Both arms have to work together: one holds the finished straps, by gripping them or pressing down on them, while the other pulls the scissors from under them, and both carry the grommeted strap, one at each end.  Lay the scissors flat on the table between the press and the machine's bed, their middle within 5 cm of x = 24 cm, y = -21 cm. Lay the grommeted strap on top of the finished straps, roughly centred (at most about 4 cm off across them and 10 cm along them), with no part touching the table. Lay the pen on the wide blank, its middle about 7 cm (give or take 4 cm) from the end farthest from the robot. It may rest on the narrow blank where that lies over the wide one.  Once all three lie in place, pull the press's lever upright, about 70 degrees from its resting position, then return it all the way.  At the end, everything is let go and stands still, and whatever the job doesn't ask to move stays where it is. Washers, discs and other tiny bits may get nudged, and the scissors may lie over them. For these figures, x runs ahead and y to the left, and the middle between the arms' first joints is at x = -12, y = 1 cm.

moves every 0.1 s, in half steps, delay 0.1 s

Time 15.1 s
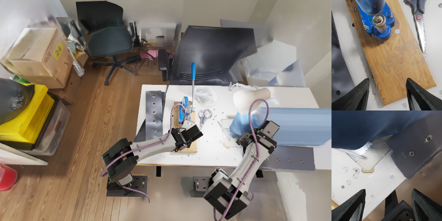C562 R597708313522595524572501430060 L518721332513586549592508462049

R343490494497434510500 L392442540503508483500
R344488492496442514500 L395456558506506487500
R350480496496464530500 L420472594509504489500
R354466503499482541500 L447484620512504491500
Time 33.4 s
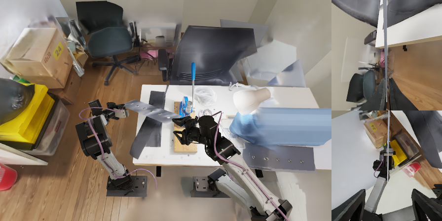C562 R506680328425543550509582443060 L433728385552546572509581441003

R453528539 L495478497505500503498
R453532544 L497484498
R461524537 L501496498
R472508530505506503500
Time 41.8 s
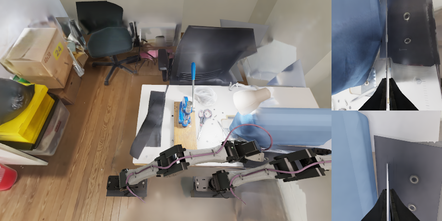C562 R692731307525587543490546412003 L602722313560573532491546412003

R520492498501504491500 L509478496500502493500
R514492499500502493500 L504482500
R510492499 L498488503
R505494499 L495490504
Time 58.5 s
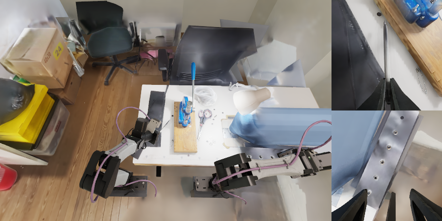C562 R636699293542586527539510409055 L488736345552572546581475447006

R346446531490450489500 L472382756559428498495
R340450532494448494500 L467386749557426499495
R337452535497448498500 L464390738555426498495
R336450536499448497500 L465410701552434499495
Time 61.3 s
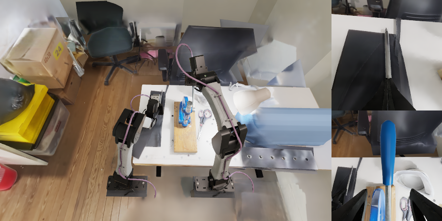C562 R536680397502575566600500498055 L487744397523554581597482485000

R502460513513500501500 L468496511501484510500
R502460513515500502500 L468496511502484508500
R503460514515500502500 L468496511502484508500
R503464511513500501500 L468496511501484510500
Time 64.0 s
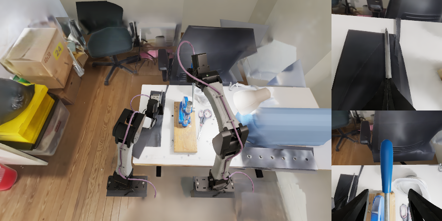C562 R537675400501569572600501497051 L487744397523555580597482484000

R497570552 L473386463488498516500
R494576552493498500500 L465360458484500526500
R494564541493498500500 L459346464487502529500
R492550533 L460338473492504533500
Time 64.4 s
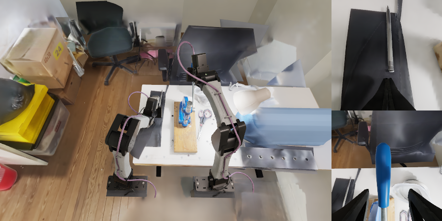C562 R538680406503569572600500496051 L484741385521572566598486485000

R490536524 L464360490500502528500
R488530521 L467384496504500524500
R489530519 L472404511513498517500
R490530517497496501500 L478406529523496512500
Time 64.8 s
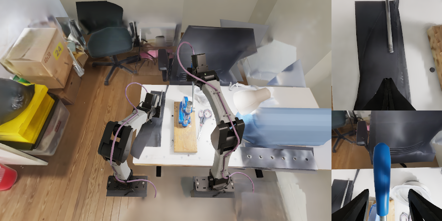C562 R538682407503569572600500496051 L481733377516584552598493481000

R490532517495496501500 L485396547535494507500
R492528514 L489388561542494504500
R493518508 L492384568545494504500
R496498502 L492384568545494504500
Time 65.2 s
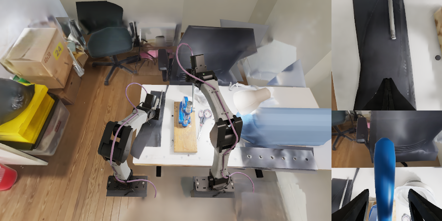C562 R537687409502571570600500497051 L479734373514588546598495480000

R500484500 L492390563541494501500
R500484500 L492414549534494502500
R501488498 L493450531522494502500
R502494497 L495482516511496502500
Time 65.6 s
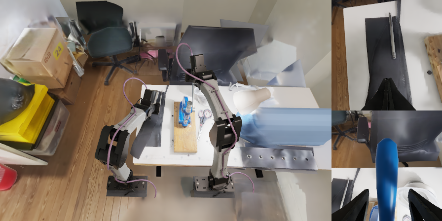C562 R537686410501571570600500498051 L479722380513579560598499481000

R502496497 L496500507
R502498497
R502498497 L500506500
R502498497 L501506498
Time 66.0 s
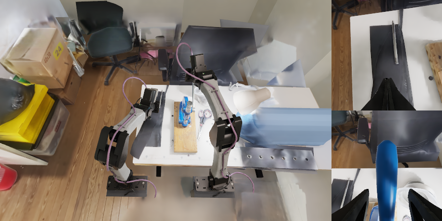C562 R537686410501571571600500498051 L478720382511577563598500482000

R500498496 L502506497
R500498496 L502506497
R502496497 L500508496
R501496498 L500506496
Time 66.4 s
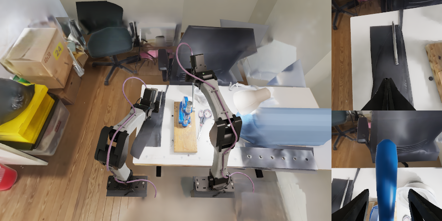C562 R537686409501571570600500498051 L478720382511577563598500482000

R501496498 L502506497
R501496498 L501506498
R501496498 L500506496
R501496498503500499460 L500506496
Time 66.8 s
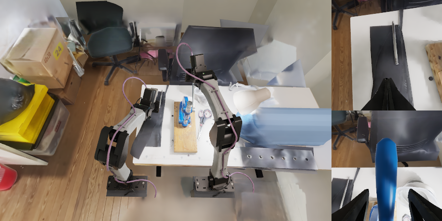C562 R537686409501571570600500498051 L478720382511577563598500482000

R500496500503500499460 L501506498
R501496498503500499468 L501506498
R505496499503502499479 L499506497
R505496499503502499479 L499506497
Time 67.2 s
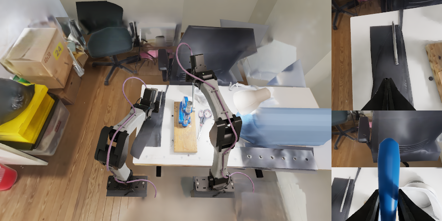C562 R536686409500571570600501499022 L478720382511577563598500482000

R505496499501502498479 L499506497
R505486496505502499490 L499506497
R504478493511502497490 L499506497
R504454481527502498490 L499506497
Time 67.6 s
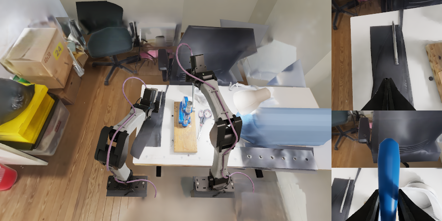C562 R536686409500570571600501499022 L478720382511577563598500482000

R504432470539502498490 L499506497
R503410453550502498490 L499504497
R503402441556502496490
R501404428559502496490
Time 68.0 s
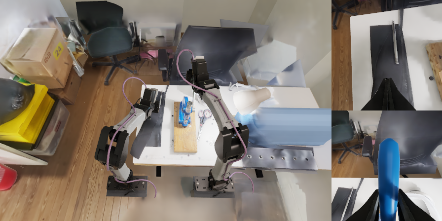C562 R536676405500552585600501499022 L478720382511577563598500482000

R503408422560504497490
R504422416561504495490
R504432416561506495490
R503442413561506495490
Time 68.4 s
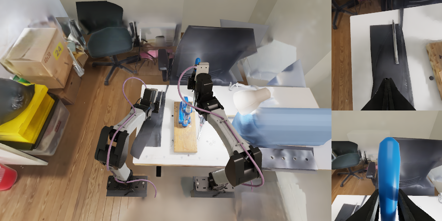C562 R536661391499519598600502500022 L478720382511577563598500482000

R503450410561506495490
R501460405563506496490
R501464402564506494490
R501474409561508495490
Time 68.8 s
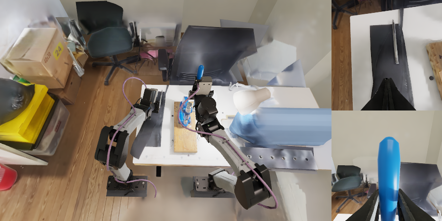C562 R536652375499485599600501501022 L478720382511577563598500482000

R500480416556508496490
R501486437544508496490
R499488455533508496490
R500490477521506496490
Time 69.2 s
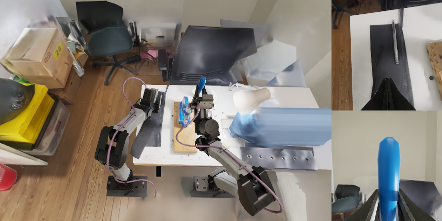C562 R536650362499460592600501501022 L478720382511577563598500482000

R499490490514506497490
R500490507504506498490
R499490521497506498490
R501494549480506498490
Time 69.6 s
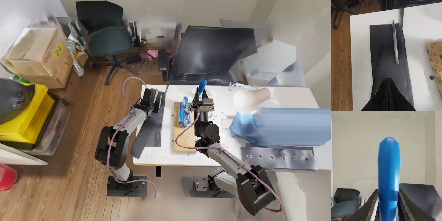C562 R536650360500457590600500501022 L478720382511577563598500482000

R499496579464504497490
R499508607447504498490
R499520621437504499490
R501536627431502498490
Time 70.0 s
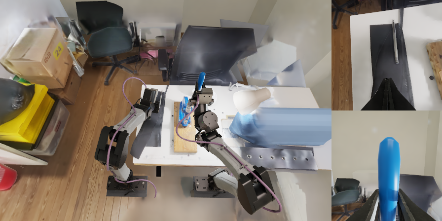C562 R536651370501475597600500500022 L478720382511577563598500482000

R502548625428502499490
R501562618427500500490
R501572610429500502490
R502582597431500503490
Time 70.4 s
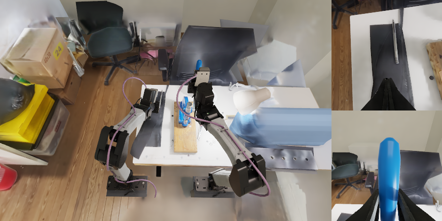C562 R536659389501513599600500499022 L478720382511577563598500482000

R502588590431500503490
R504590575436500501490
R504588563441502502490
R503576546451502503490
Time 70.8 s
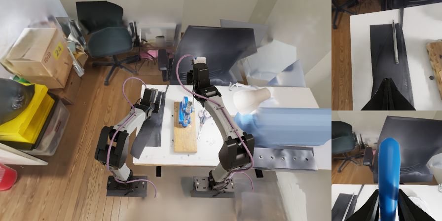C562 R536672402501547588600499499022 L478720382511577563598500482000

R503568537458502503490
R503554525468502502490
R504546521475502503490
R504536516480502502490
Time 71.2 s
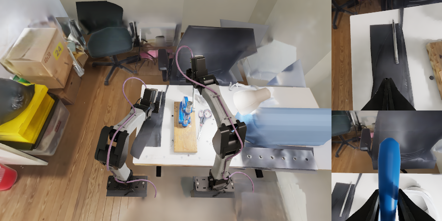C562 R536681407501564577600499499022 L478720382511577563598500482000

R503532514482502503490
R504528512485502502490
R504526509487502502490
R505520508490502501490
